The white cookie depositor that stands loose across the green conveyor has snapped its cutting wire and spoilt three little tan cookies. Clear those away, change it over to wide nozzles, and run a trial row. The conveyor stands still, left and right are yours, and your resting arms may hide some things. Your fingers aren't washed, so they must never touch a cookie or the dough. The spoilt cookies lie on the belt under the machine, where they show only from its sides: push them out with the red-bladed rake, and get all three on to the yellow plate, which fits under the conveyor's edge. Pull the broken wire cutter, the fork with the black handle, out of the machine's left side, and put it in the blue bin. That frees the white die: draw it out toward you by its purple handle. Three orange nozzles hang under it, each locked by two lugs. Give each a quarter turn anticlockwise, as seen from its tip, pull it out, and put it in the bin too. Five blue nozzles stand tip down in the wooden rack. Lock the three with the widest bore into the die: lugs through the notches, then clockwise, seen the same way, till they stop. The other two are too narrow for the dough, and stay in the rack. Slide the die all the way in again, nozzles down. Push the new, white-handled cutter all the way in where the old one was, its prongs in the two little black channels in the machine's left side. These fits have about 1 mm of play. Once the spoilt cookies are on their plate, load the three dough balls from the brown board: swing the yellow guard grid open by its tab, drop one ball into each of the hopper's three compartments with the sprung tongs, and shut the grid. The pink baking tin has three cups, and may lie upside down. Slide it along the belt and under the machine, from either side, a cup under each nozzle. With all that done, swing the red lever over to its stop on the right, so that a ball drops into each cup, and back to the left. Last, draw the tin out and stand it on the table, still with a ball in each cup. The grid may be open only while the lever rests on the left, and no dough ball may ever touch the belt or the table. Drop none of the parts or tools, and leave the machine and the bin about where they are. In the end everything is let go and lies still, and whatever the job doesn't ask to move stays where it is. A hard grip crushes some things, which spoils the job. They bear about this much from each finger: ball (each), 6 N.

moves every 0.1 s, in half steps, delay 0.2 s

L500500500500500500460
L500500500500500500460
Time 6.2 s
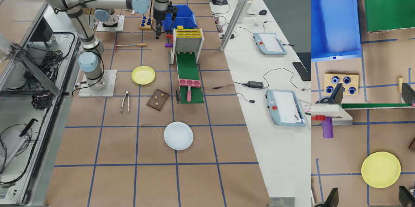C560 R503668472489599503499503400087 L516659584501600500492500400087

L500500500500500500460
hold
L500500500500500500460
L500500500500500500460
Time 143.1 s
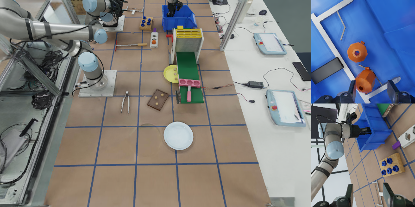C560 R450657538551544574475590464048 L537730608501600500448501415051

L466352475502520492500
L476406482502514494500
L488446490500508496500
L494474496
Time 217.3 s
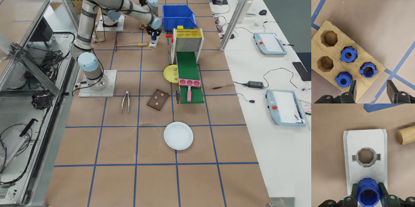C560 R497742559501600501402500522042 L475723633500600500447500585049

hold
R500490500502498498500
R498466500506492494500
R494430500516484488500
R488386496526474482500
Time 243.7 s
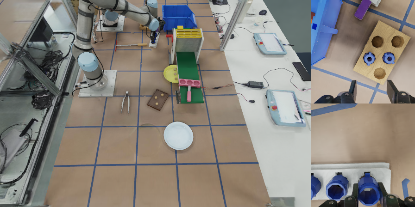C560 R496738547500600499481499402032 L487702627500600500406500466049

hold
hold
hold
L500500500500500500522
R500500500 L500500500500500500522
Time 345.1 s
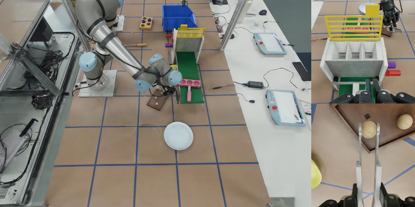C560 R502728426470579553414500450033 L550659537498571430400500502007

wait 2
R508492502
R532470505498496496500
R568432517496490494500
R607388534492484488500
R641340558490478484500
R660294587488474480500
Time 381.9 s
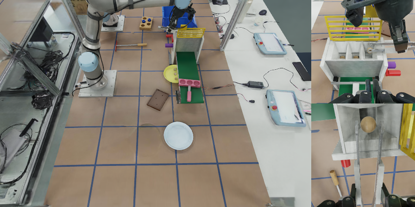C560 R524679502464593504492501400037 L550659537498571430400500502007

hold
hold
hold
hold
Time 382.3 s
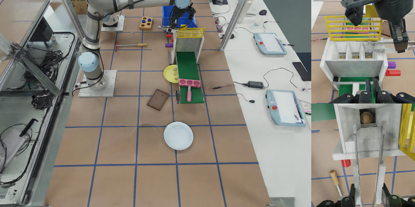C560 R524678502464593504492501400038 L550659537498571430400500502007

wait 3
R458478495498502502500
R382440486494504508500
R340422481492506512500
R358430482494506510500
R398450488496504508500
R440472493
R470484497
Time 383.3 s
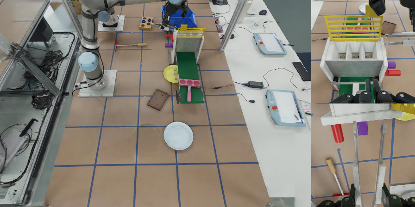C560 R510671500460592503489498401038 L550659537498571430400500502007

R484492500
R492494500
R496498502
R498498502
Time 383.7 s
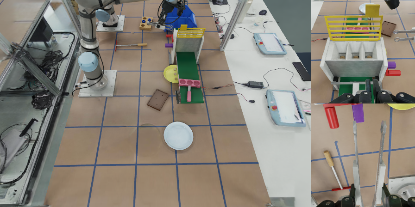C560 R505669499459591502489497401038 L550659537498571430400500502007

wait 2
R504506480500506500500
R503520430498518500500
R500540358496538498500
R482564284494560498500
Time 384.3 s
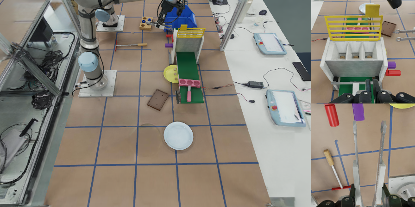C560 R504668499459591503488497401038 L550659537498571430400500502007

R455590229492580500500
R454576275492568500500
R424590265492576500500
R396602274492580502500
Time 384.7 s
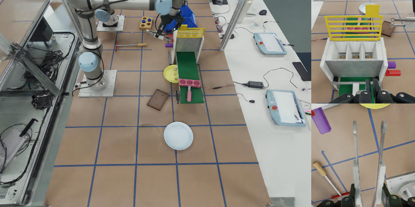C560 R503675477460591510467496406038 L550659537498571430400500502007

R411582325494564502500
R395590336494566502500
R394584364494560502500
R408572392494552502500
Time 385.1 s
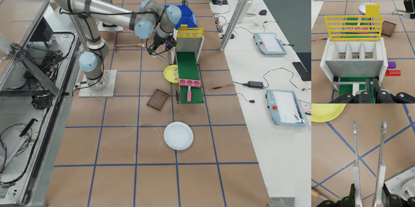C560 R493686450464591519440493420038 L550659537498571430400500502007

R433554425496536500500
R457534455496522500500
R478518474498512500500
R490510486498506500500
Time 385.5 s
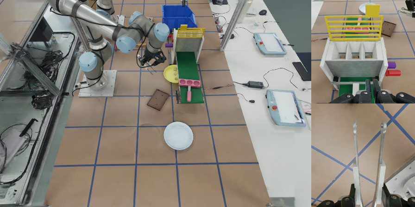C560 R482694437468592524425491435038 L550659537498571430400500502007

R496504492
R498502496
hold
hold
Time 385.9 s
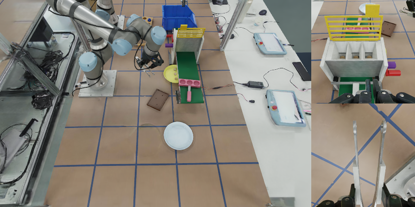C560 R480696435469592524422490438038 L550659537498571430400500502007

R500508490500502500500
R495530468500510498500
R489564436498520494500
R474602400498534492500
R456636371496546488500
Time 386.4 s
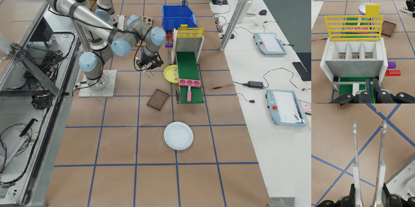C560 R480697433470592525421490440038 L550659537498571430400500502007

R431662353494556486500
R405678348492564484500
R384682358490568484500
R370674376488568484500
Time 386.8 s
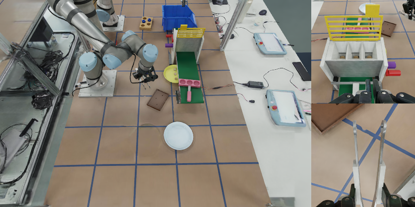C560 R475712418478594527411493454038 L550659537498571430400500502007

R364660402486566486500
R373636430488560488500
R389610454488552490500
R418578473492538494500
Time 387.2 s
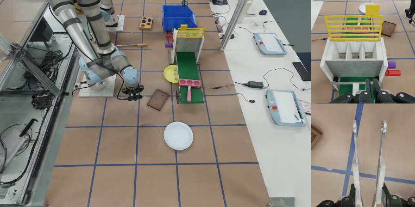C560 R460733402492596527402497482038 L550659537498571430400500502007

R448550487494524496500
R470528495496514498500
R486514498498506498500
R494506500
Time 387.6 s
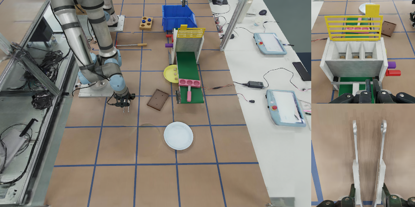C560 R449744398500597523400500499038 L550659537498571430400500502007

hold
hold
hold
hold
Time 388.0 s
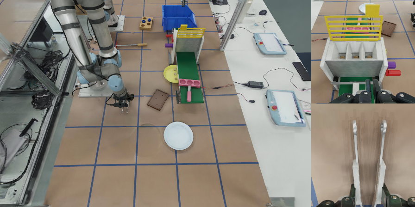C560 R448745398501597523400500501038 L550659537498571430400500502007

hold
R500500500500500500523
R500500500500500500523
R500500500500500500523
R500500500500500500524
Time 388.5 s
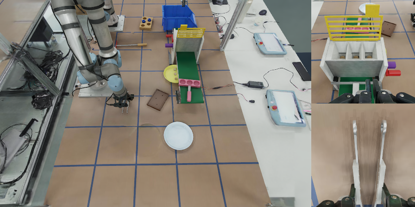C560 R448745398501597523400501501038 L550659537498571430400500502007

R500500500500500500512
hold
hold
R500492498502496500500
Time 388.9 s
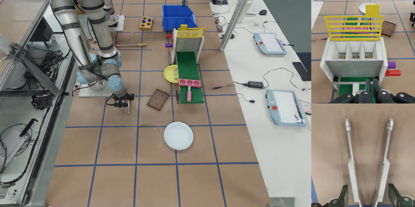C560 R448745398501597523400501501062 L550659537498571430400500502007

R500474496504482498500
R502450496506464494500
R500424496506448490500
R500406500508436486500
R498400504508436486500
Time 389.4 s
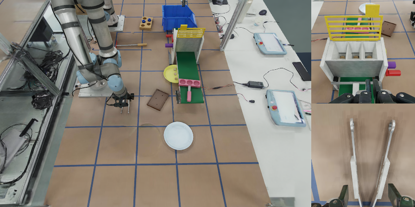C560 R448743397501597524400502495062 L550659537498571430400500502007

R498414506506446488500
R498438506504462492500
R498462504502476494500
R498480502502488498500
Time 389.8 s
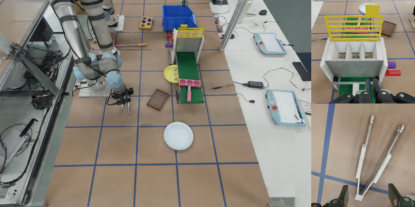C560 R448732398499596527405508470062 L550659537498571430400500502007

R498490502502494498500
R498496500
hold
hold
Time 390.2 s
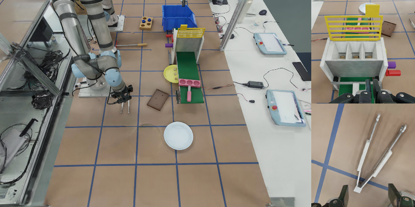C560 R448728398499596528408510463062 L550659537498571430400500502007

R502498498500498500500
R508496494500494498500
R518490488500486496500
R532484481500476492500
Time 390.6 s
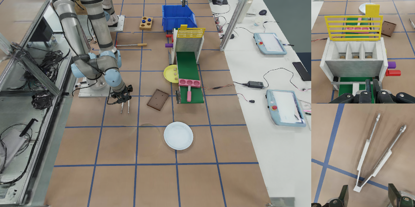C560 R448728398499596528408510463062 L550659537498571430400500502007

R546476473502464488500
R559470465502452482500
R571464459504442478500
R585460455504432476500
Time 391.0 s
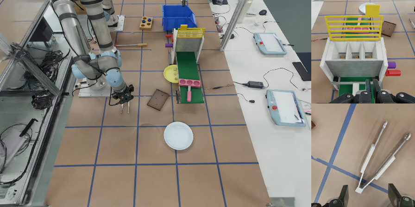C560 R450727396500596528411512457062 L550659537498571430400500502007

R599458450504424472500
R613456448503416470500
R627456448505410466500
R639456450505404464500
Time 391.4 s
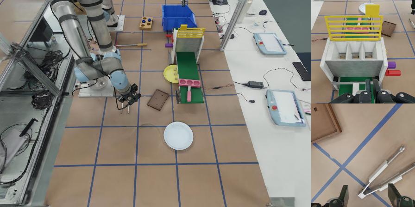C560 R459722391501596529426521436062 L550659537498571430400500502007

R651458453505400460500
R661460459505396458500
R669464465505392456500
R676468473505390454500
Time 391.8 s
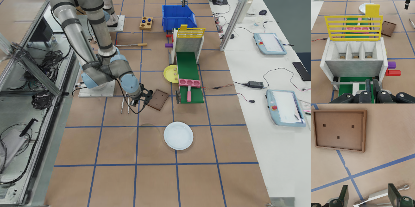C560 R476716384504594533464532412062 L550659537498571430400500502007

R680472481503390454500
R684478491503390452500
R684482501503392452500
R684488511505394452500
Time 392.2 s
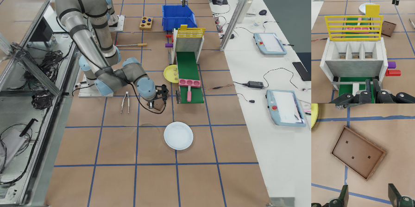C560 R497711379506593537513536407062 L550659537498571430400500502007

R680492521505396454500
R675496529505400454500
R667500535505404456500
R657504541503410456500
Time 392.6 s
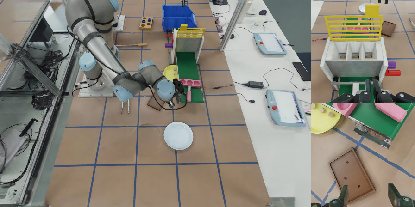C560 R519709380507591541558530424062 L550659537498571430400500502007

R647508545503416458500
R633510548503424462500
R619512548503432466500
R603512546503440470500
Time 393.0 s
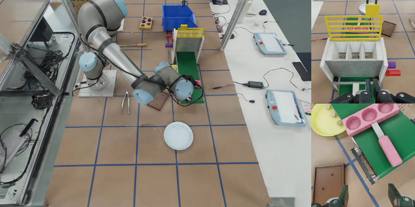C560 R538709384507589545587517453062 L550659537498571430400500502007

R587512543504450474500
R569510535504460480500
R548510527502472486500
R530508519502482492500
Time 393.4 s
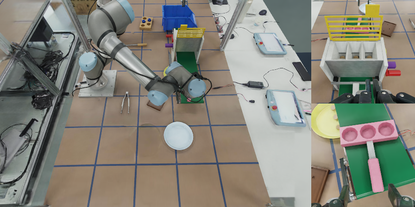C560 R551710389507587548597505478062 L550659537498571430400500502007

R518506512502490496500
R510506508
R506504506
R504504504
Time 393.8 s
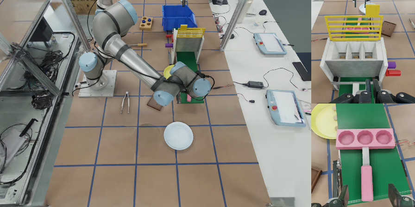C560 R555710391506587549599501487062 L550659537498571430400500502007

R502504504
R500504502
hold
hold
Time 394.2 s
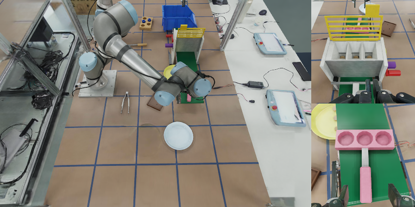C560 R556710392506586550599500488062 L550659537498571430400500502007

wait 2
L502500488
L505494456508502502500
L508488406516504502500
L509480348528504502500
L503474296534504501500
L492466254540502497500
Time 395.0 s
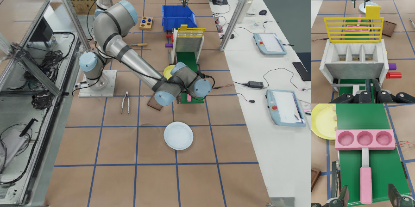C560 R556711392506586550599501488062 L551658532498573432400499503007

L489474300530502497500
L474470288530500493500
L462470293526498492500
L455472301524496492500
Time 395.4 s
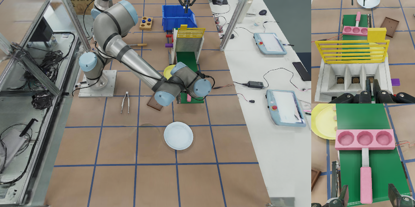C560 R556711392506586550599501488062 L551655507497582443400499504007

L457476335518496492500
L466484385512496494500
L479492430506498496500
L487496464
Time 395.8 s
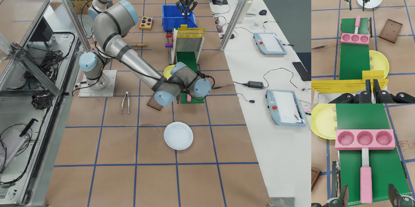C560 R556711392506586550599501488062 L546651484500587451400502503007

L494500482
L498500492
L500500496
hold
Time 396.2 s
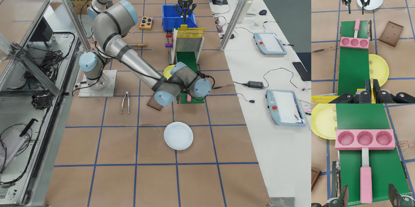C560 R556711392506586550599501488062 L544650478502588453400503502007

hold
hold
L502520488504500502500
L507556466510498506500
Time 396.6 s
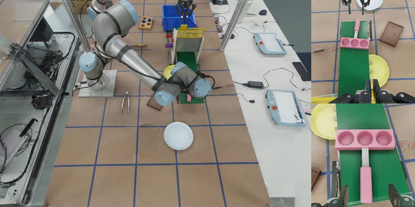C560 R556711392506586550599501488062 L544651477502588453400503502007

L507576454512498508500
L505568460510498506500
L504548472508500504500
L502528484
L500514492
